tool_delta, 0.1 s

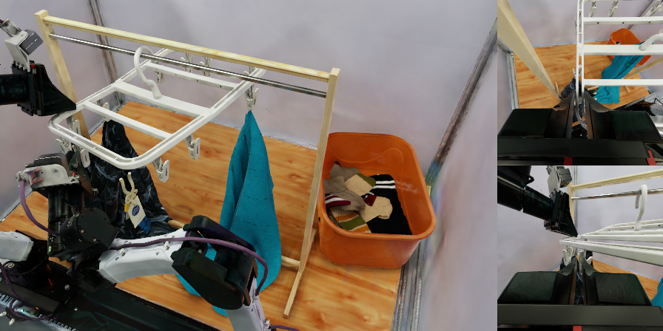R -336 539 576, -16 -42 89, 99 -3 16, 9. L -384 518 718, 66 36 66, 74 -20 -64, 18. Camera 962, 0 70 71, 100 0 0

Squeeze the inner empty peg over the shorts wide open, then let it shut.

R505516498501501502501 L500500500500500500493
